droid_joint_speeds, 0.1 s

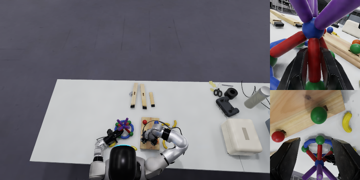R joints -79 -74 69 -31 -54 -68 30, 214 -110 110, 20 18 -96, -79 61 -5, 45. L joints 5 10 0 5 -20 6 -57, 279 44 52, 57 -82 0, -78 -53 33, 17. Camera -103 -45 1184, 54 -1 -84, -1 -100 0

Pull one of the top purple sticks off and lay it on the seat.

[-0.76, 0.80, 0.26, 0.68, 0.37, -0.33, 0.28, 0.55, 0.00, 0.00, 0.00, 0.00, 0.00, 0.00, 0.00, 1.00]
